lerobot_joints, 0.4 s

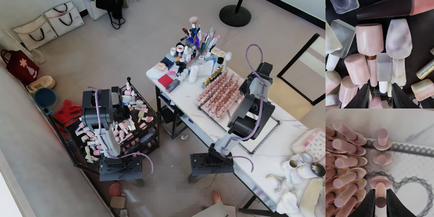R joints -35 95 69 -40 2 7, 314 -454 233, 31 -26 -91, -67 -74 -2, 11. L joints 2 108 48 -31 4 -22, 275 230 72, -1 -6 -100, 41 -91 5, 23. Camera -176 21 1067, 46 -2 -89, -6 -100 -1
{"right_j1.pos": -34.8, "right_j2.pos": 94.9, "right_j3.pos": 68.9, "right_j4.pos": -40.1, "right_j5.pos": 2.0, "right_j6.pos": 7.4, "right_grip.pos": 12, "left_j1.pos": 2.2, "left_j2.pos": 108.2, "left_j3.pos": 48.3, "left_j4.pos": -30.6, "left_j5.pos": 3.6, "left_j6.pos": -22.0, "left_grip.pos": 26}

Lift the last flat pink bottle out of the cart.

{"right_j1.pos": -34.8, "right_j2.pos": 94.9, "right_j3.pos": 68.9, "right_j4.pos": -40.1, "right_j5.pos": 2.8, "right_j6.pos": 7.6, "right_grip.pos": 0, "left_j1.pos": 2.2, "left_j2.pos": 108.0, "left_j3.pos": 48.0, "left_j4.pos": -30.4, "left_j5.pos": 0.5, "left_j6.pos": -22.4, "left_grip.pos": 24}
